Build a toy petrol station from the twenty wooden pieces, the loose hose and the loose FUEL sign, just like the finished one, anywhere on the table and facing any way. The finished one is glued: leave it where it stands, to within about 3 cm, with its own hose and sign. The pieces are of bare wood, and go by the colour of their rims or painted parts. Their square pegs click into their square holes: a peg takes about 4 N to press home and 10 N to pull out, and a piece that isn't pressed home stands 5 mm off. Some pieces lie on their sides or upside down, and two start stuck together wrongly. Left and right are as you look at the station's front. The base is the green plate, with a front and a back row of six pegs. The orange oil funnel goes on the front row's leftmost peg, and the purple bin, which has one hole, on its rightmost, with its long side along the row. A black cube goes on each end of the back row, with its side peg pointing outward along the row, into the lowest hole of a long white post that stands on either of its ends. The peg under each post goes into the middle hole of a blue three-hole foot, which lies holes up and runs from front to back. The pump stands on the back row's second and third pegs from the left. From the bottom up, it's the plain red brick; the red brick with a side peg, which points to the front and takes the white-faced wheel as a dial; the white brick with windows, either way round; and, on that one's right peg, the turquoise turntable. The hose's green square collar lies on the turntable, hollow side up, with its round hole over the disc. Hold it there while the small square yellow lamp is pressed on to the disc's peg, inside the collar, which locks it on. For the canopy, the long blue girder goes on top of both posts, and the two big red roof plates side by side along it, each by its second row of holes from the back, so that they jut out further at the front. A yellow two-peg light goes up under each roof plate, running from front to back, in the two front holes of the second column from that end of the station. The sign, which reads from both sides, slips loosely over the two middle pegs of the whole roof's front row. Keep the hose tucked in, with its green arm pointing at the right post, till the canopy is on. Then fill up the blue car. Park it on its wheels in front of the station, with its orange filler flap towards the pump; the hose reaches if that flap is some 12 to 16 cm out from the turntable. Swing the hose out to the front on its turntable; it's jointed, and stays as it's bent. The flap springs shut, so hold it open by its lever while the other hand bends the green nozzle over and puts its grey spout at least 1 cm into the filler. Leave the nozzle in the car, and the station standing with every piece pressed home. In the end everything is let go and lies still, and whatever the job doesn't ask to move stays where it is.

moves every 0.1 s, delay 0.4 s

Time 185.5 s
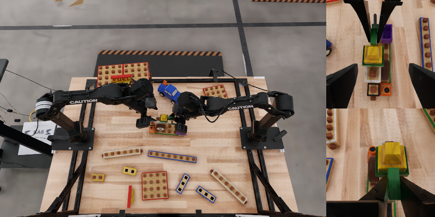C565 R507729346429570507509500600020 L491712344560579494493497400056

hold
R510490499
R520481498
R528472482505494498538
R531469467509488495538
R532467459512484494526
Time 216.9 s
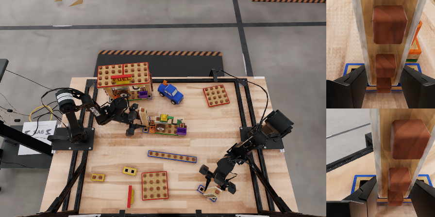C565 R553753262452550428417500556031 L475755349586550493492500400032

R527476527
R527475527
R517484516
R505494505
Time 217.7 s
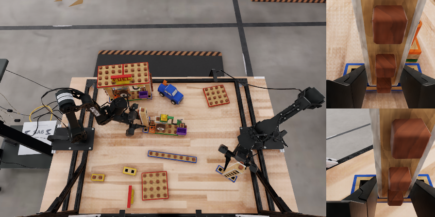C565 R572735281452550428417501556031 L475755349586550493492500400032

R497501501501501499490
R488502506501505499490
R477504513500511500490
R467508521500516500490
R460510530500520500490
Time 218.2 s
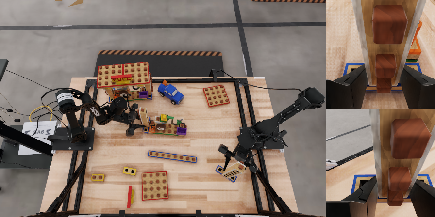C565 R572735281452550428417501556031 L475755349586550493492500400032

R457513539500524500490
R457516548500526500490
R459518556500527500490
R465519562500528500490
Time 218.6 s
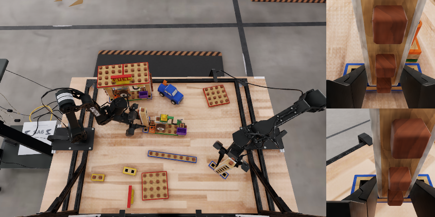C565 R560738288439551439430501571031 L475755349586550493492500400032

R473519565500528500490
R481519565500528500490
R489518562500525501490
R496516556500522501490
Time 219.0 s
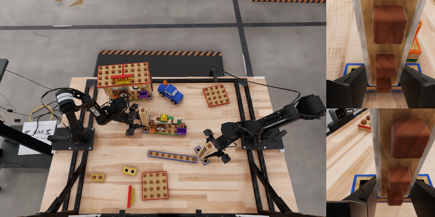C565 R544745309421551466461501592031 L475755349586550493492499400032

R501513547500519500490
R502510534500514500490
R502506521499508500490
R501502508
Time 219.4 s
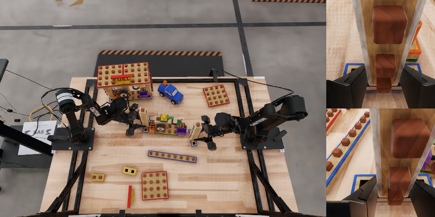C565 R538752333413550496495500600031 L475755349586550493492499400032

hold
hold
hold
hold
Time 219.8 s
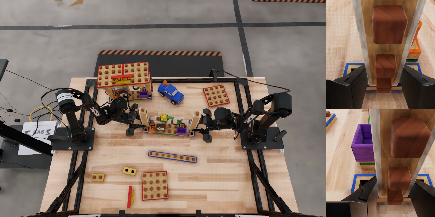C565 R539755343414550507509501600031 L475755349586550493492499400032

R498503499
R496507499
R497505500
R496501501
R496500501
R494499501
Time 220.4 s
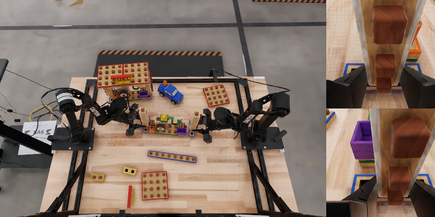C565 R538756342414551506508501600031 L475755349586550493492499400032

R494500501
R494500501
R494499501
R494500501 L501500500
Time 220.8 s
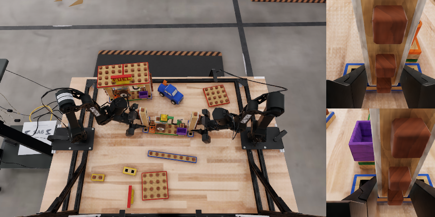C565 R537756343414550507508501600031 L475755349586550493492499400032

R494499501 L501499500
R495499501501500501490 L501499499
R497499500
R497499500 L502499499
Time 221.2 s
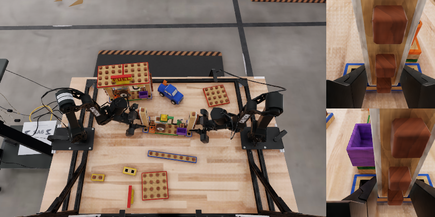C565 R534756343414550507508501600031 L475755349586550493492500400032

R496498501 L503499500
R495497501 L503499500500501499490
R496497501 L504498500
R497498500 L503498499
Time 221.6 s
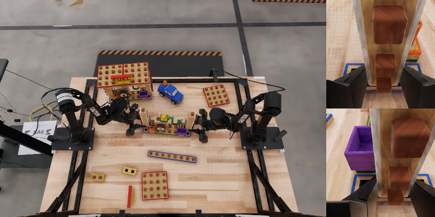C565 R533756343414550507508500600031 L475755349586550493492500400032

R496497500 L503498500
R497497500500500502490 L502498500
R497497501 L503497500
R497497501 L502498500
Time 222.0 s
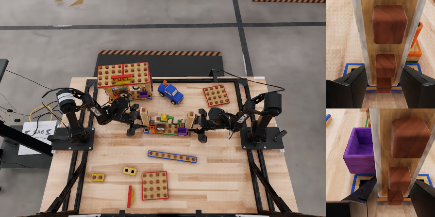C565 R532756343414550508509500600031 L476755349586550492492499400032

R496496501 L502498500
R497497500 L501499500
R498499500
R499500500 L501499501
